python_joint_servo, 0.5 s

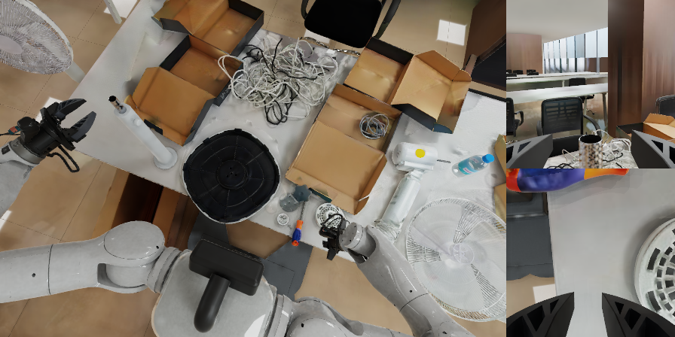R joints 12 -7 -51 -120 18 30 42, 256 -285 80, 1 18 -98, 100 -7 0, 19. L joints -134 -42 177 -94 -127 -33 -77, 280 521 505, 89 -46 7, -46 -89 0, 59. Camera 100 -35 1120, 29 12 -95, 37 -93 0
right.servo_j([0.217, -0.125, -0.894, -2.091, 0.322, 0.532, 0.725])
right.gripper.move(0.019)
left.servo_j([-2.345, -0.734, 3.087, -1.639, -2.213, -0.575, -1.339])
left.gripper.move(0.059)

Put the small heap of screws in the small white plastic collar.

right.servo_j([0.254, 0.070, -0.886, -2.005, 0.188, 0.416, 0.859])
right.gripper.move(0.020)
left.gripper.move(0.060)
